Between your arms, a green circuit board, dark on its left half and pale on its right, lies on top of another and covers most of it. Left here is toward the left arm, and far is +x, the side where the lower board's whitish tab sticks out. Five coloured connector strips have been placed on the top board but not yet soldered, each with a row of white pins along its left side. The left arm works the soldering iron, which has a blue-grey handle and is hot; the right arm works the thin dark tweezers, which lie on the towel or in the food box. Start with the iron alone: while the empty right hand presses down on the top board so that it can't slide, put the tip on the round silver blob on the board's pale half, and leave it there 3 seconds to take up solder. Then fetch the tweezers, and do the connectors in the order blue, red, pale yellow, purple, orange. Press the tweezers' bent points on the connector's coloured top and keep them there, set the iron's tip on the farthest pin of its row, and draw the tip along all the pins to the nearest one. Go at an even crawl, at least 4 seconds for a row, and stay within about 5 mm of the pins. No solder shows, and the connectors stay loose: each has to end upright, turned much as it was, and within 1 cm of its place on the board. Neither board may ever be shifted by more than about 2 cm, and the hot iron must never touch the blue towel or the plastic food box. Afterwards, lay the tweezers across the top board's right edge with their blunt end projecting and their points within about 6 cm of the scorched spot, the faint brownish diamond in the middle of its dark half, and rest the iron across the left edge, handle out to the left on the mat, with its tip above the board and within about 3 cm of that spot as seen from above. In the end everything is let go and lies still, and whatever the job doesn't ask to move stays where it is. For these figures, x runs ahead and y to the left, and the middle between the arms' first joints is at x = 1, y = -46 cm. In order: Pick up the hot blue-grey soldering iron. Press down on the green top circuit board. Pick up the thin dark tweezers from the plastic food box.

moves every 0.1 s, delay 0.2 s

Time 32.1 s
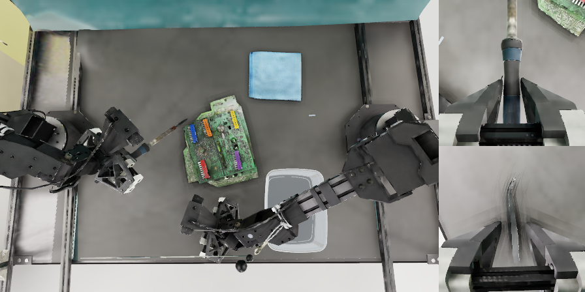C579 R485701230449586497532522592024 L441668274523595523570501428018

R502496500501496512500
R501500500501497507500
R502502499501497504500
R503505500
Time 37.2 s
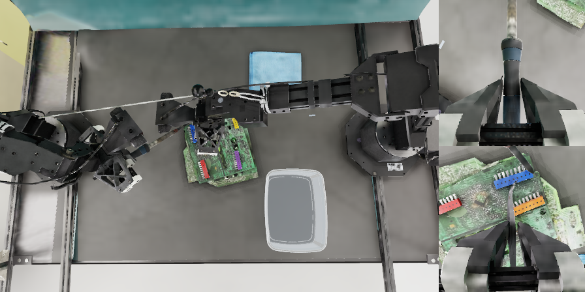C579 R485682293484599501504499600005 L441669274521596520561503421018

R498500505 L495508503500503505490
R496496505500501503495 L496506503500501503490
R496494506500501503495 L497505502
R495493505500501503495 L497505502
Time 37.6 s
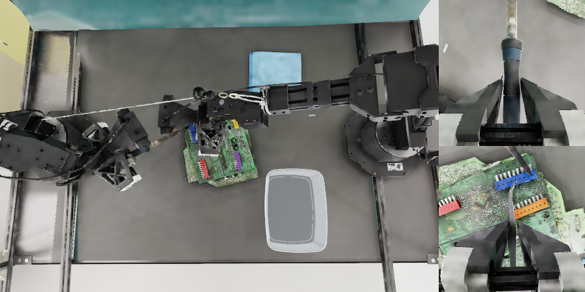C579 R485685293484599501503500600005 L440670275518596519557506418018

R496493506 L497505502
R495493506 L497504501
R495493504 L498504501
R497493504 L499502500
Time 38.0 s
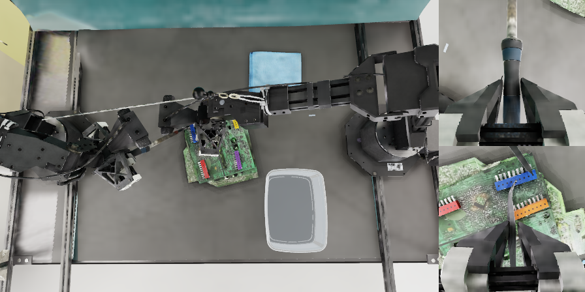C579 R485685293483599501503500600005 L440671276517597519557506418018

R497493502
R497494500
R497494500
R497494500
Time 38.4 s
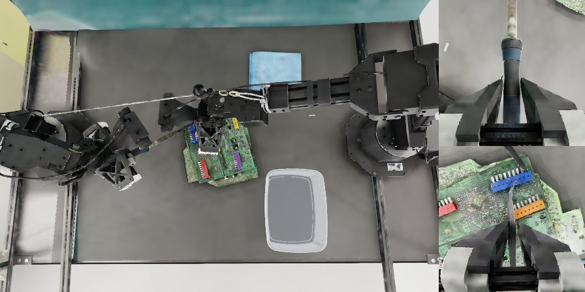C579 R485685294483599501504500600005 L440672276517597519557507418018

R498495500
R499495500
R499497500
hold
hold
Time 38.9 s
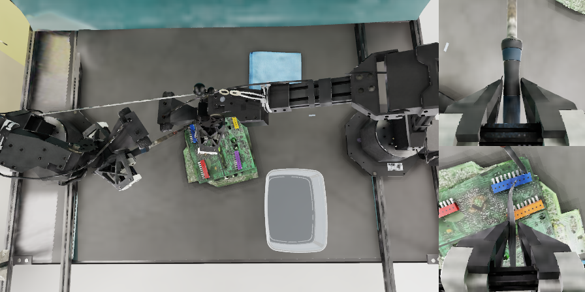C579 R484683294482598501504500600005 L439672276517597519557507418018

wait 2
R503502498 L499501500
R504503497 L499501499500498500490
R506509497 L498502498
R508516497 L498502497499498500490
R508517497 L498502499499500501490
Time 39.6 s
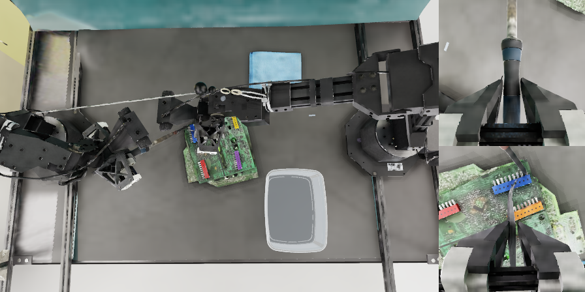C579 R484683294480598501504500600005 L439672276516597519557507418018

R507516497 L498503501499502502490
R507513497 L498503502500503502490
R506511496 L499502503
R505510497 L500501500500501501490
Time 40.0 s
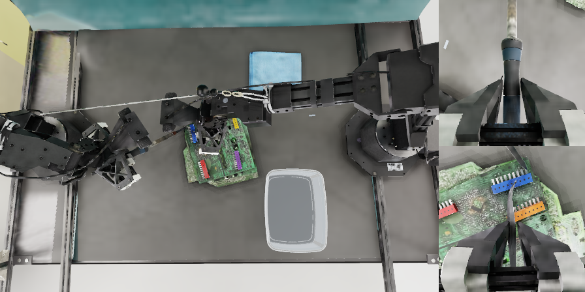C579 R485685294479598501504500600005 L439673276515597519557507418018

R506509497
R506511497500500497495 L500501498500501501490
R506509498 L500500498
R504508497 L500500498500502500490
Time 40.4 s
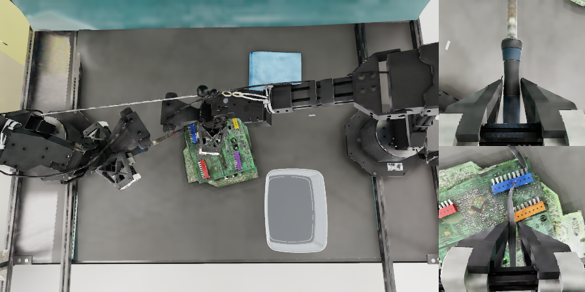C579 R485686294480598501504500600005 L438673276514597519555508417018

R503507497 L500499497
R502506498 L500499497
R502506499 L500499497
R501504500 L500499496499502500490
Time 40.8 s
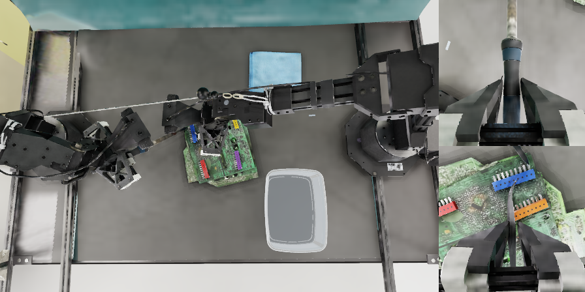C579 R486687293481598500504500600005 L438673276514597519555508417018

R501503500 L500499496
L500499496500502500490
L501499497
L500499497500502499490
